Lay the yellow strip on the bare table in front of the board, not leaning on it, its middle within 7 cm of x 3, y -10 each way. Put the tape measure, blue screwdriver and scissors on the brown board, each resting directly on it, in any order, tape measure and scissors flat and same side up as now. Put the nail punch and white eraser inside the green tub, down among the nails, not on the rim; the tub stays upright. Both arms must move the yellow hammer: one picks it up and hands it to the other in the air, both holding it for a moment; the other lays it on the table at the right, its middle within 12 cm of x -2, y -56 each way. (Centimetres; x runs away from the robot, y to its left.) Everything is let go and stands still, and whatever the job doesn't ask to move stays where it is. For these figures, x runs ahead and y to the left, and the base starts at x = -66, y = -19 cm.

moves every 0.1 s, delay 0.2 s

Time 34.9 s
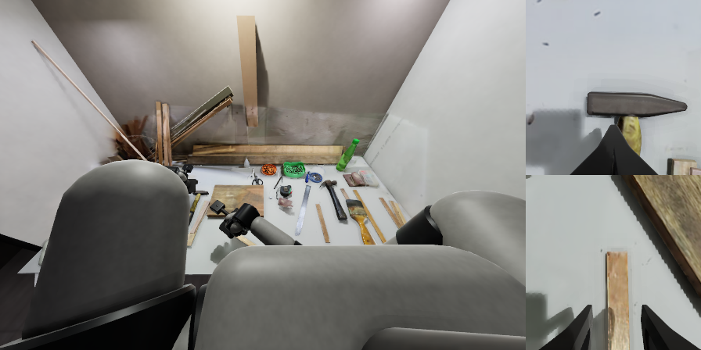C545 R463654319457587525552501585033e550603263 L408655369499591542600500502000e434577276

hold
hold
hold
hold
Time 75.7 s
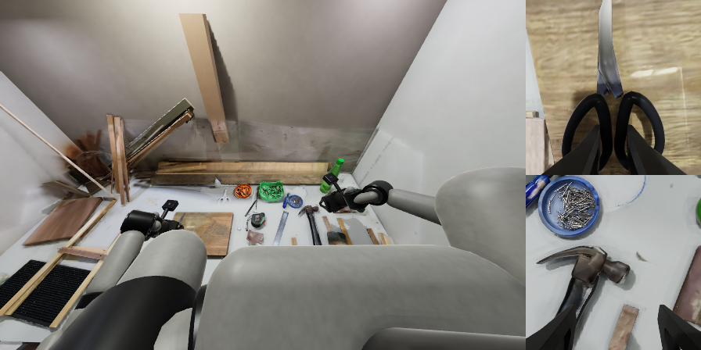C546 R569642340479586546591500542056e619558259 L406658315502595530599502488018e428593224

L497506496500502499490
L497506497499502499490
L498506498
L500506500
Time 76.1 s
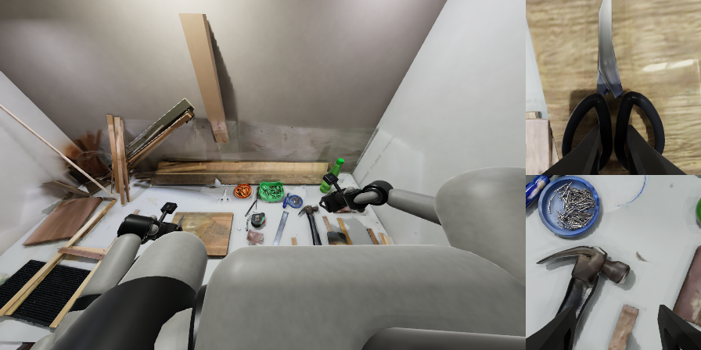C546 R569642340479586546591500542056e619558259 L404661314503595530599502486018e427592224

L501504501
L498501502501501500515
L497498503501501500515
L497497502501500501514
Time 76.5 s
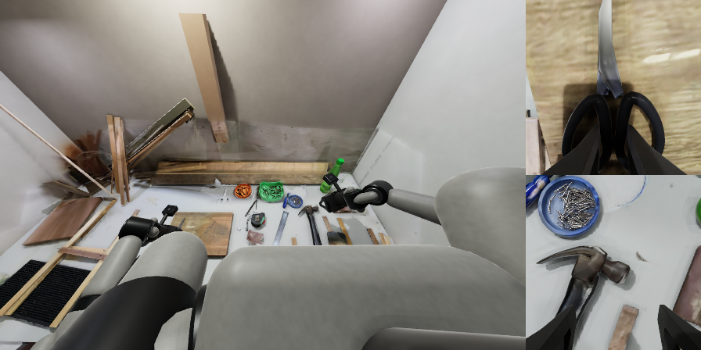C546 R569642340479586546591500542056e619558259 L405664313504596528599500485018e427592224

L499497502
L498497502
L499498502
L500498501
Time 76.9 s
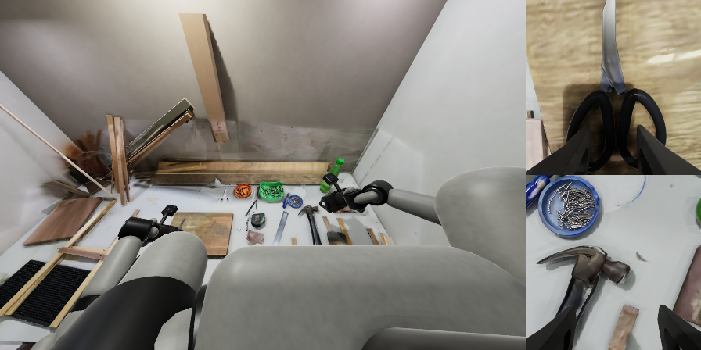C546 R569642340479586546591500542056e619558259 L404664313504596529599501485031e427592224

L500498501
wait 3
L501483500
L501467500
L512464504500500502500
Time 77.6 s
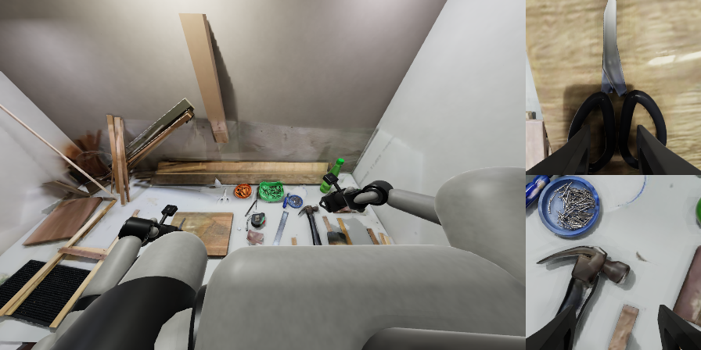C546 R569642340479586546591500542056e619558259 L404663313504596529599501485031e427592224

L529473506499500502500
L539487507
L536493511500500498500
L532496511
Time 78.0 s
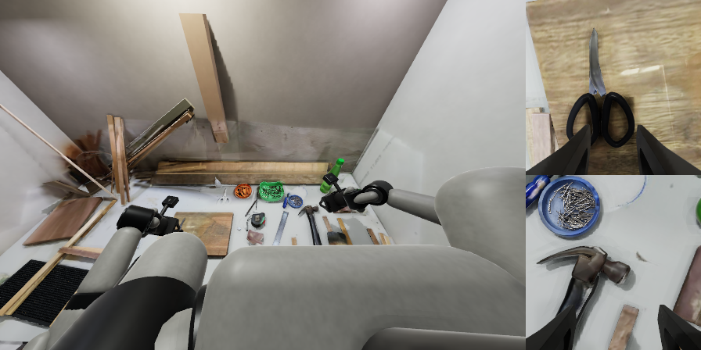C546 R569642340479586546591500542056e619558259 L411651316501595530599504484031e427592224

L531497510500502498500
L534497511501503498500
L532497511501502498500
L533497511501502498500e503503513
